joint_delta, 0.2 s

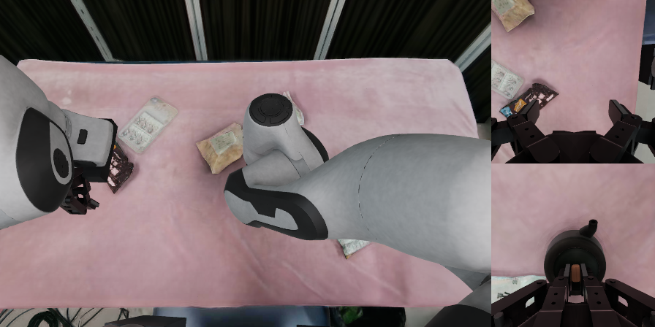R joints -6 11 32 -142 -11 150 115, 422 -29 83, -1 0 -100, -82 57 1, 10. L joints 34 -45 -26 -155 -20 113 66, 329 278 282, 0 0 -100, -100 -3 0, 84. Camera 149 -5 861, 37 2 -93, 6 -100 0

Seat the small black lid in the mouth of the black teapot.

R500498500502500497500490 L500500500500500500500501
